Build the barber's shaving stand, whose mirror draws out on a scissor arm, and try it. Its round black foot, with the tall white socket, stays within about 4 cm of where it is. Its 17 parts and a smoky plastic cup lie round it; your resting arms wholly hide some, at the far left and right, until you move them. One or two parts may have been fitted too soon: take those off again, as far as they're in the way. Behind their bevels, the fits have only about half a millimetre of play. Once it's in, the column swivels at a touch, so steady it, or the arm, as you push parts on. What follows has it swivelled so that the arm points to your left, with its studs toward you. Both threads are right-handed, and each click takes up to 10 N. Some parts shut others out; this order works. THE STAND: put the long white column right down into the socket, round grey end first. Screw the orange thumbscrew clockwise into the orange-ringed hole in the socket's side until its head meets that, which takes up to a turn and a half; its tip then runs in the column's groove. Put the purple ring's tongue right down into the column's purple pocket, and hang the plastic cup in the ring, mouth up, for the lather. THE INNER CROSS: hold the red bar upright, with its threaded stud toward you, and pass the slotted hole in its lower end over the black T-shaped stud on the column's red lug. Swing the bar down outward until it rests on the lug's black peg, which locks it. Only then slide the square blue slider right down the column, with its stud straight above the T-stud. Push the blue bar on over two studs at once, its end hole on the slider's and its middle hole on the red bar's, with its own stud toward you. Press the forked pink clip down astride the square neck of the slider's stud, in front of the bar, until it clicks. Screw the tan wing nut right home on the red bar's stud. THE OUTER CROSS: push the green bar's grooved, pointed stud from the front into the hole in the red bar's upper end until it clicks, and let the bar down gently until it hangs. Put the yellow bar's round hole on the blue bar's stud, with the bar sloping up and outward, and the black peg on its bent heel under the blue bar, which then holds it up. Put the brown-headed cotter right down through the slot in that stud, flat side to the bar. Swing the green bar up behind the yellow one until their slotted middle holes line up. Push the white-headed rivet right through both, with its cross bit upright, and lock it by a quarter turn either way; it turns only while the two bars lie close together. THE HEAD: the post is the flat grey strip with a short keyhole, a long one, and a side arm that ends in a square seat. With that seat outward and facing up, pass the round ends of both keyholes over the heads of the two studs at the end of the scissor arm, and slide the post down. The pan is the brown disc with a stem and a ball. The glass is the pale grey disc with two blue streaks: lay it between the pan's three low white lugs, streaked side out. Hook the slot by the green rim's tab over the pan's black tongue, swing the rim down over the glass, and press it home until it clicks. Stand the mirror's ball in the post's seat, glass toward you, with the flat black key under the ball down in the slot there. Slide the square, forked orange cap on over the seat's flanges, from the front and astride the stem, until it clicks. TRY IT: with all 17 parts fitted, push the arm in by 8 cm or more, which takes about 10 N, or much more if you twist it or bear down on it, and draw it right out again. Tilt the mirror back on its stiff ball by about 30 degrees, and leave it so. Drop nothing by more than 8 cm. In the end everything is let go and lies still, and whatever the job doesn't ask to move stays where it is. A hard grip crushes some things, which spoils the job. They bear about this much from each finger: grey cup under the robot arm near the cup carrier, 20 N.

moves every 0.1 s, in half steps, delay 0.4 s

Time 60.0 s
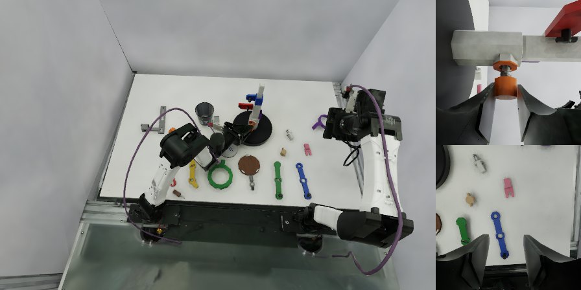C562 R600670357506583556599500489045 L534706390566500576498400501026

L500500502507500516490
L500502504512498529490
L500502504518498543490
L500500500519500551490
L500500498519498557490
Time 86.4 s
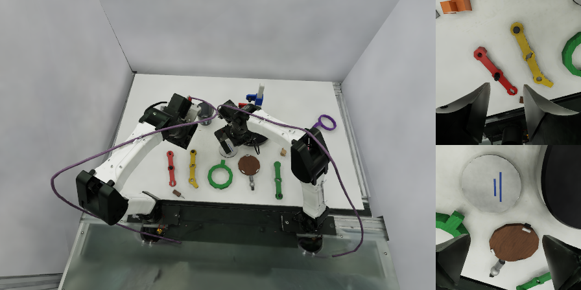C562 R519714368490598520584497554093 L463689358511591539590508457042

R480510503496490500500 L489496477484496499500
R478508505496492502500 L491496478484496499500
R478508505496492500500 L491496478484498499500
R480512501496492500500 L491496480484498499500
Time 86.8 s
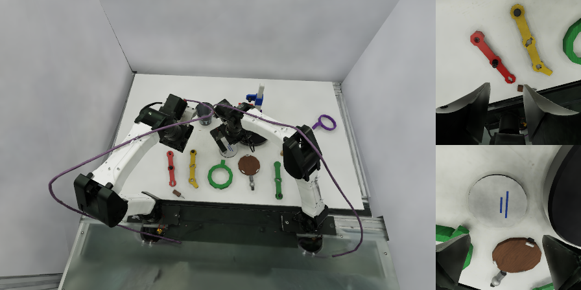C562 R515718371490598519583498556093 L460689354510594533592504460042

R484508499496492500500 L493496484486498499500
R490504493496494500500 L497496488490500499500
R492500494496494500500 L502496492492502498500
R492498494 L502496494492502498500
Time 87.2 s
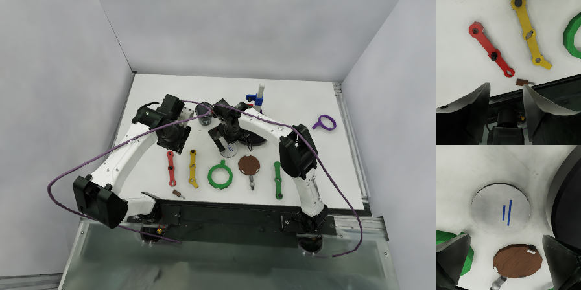C562 R513719373489598518581499558093 L458689351509595529593502462042

R492498494 L502498496492502500500
R494500492 L502500496490502501500
R496500492 L500502498492502500500
R500502492 L500506498492502500500
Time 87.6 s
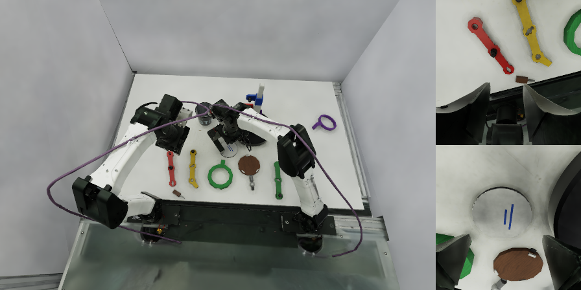C562 R512720373489598518581499559093 L458688350510595528593501463042

R502500494 L500506498494502502500
R502500498
R502500500
hold
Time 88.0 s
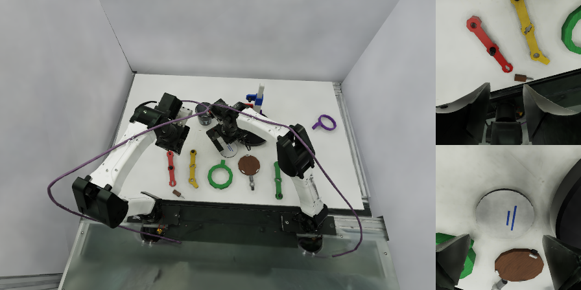C562 R511720373488598517580500560093 L458688350510596526593500463042

hold
hold
R498512502
R498520504
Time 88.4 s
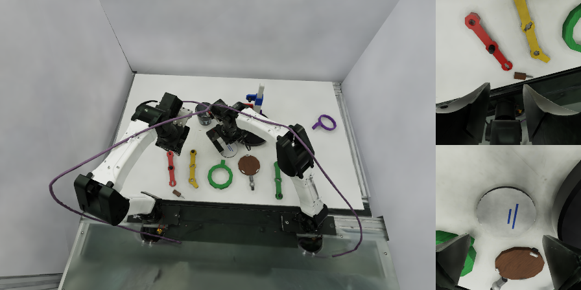C562 R511720372488598516579500561093 L458688350510597524593500464042

R496526506
R496524506
R496524506
R496524506
R496526504
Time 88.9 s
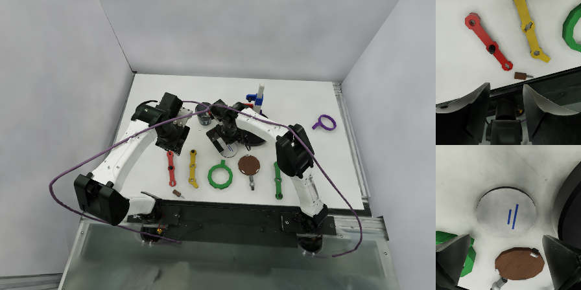C562 R511721372489598515579500561093 L458688350510597524593500463042

R496530504
R498532502
R502528500
R504524498
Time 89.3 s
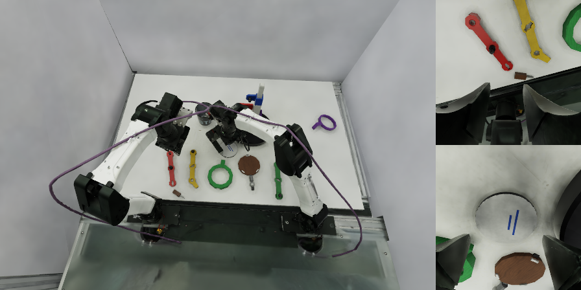C562 R511722373488598516579500561093 L458688350510597524593500463042

R504518496
R504518496
R506516496
R506516496
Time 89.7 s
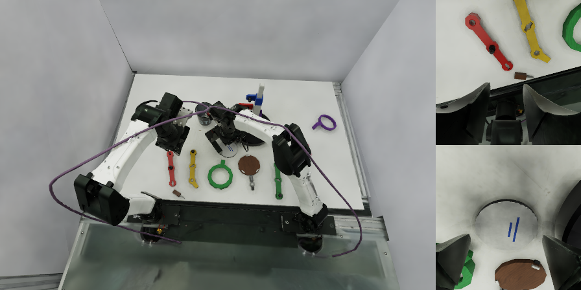C562 R510725374488598516579500561093 L458688350510597524593500463042

R506514496
R502508498
hold
hold
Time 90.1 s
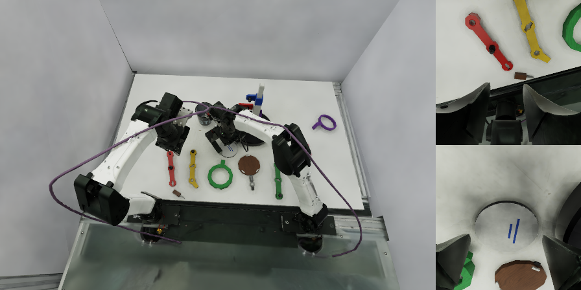C562 R510726374488598516579500561093 L458688350510597524593500463042

hold
hold
hold
R500504500
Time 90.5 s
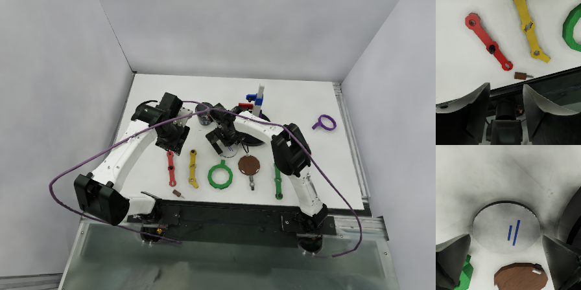C562 R510727373488598516579500561093 L458688350510597524593500463042

R500508502
R498514502
R498518502
R498518502
R500514500
R500510500
R500506500
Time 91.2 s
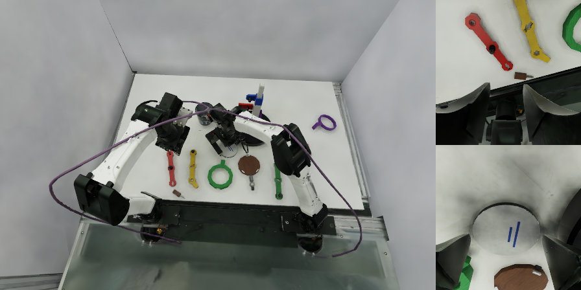C562 R510728374488598516579500561093 L458688350510597524593500463042

R500506500
R500506500
R500506500
R502504500
